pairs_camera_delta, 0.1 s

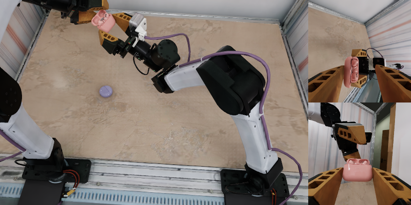R -131 -223 623, -80 -56 -22, 46 -80 39, 60. L -150 -250 592, 80 4 60, 60 -8 -79, 59. Camera 716, 2 -48 -87

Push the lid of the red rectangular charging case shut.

R: position x=-1 y=+1 z=+1 rotation rx=-0.1 ry=+0.1 rz=-0.1 grip=-4 | L: position x=+6 y=+0 z=-21 rotation rx=+1.5 ry=+0.6 rz=-0.3 grip=+1
